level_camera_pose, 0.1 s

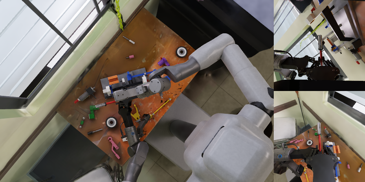R -82 1101 28, -73 65 -22, -29 0 96, 24. L -64 1142 32, -30 0 96, -56 81 -17, 9. Camera 1330, 1 100 7, 100 -1 0
R480775257427565478471500596024 L484786258470500596444581483009

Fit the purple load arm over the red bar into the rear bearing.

R487774261425562477471501596029 L484786258470499596444581483000
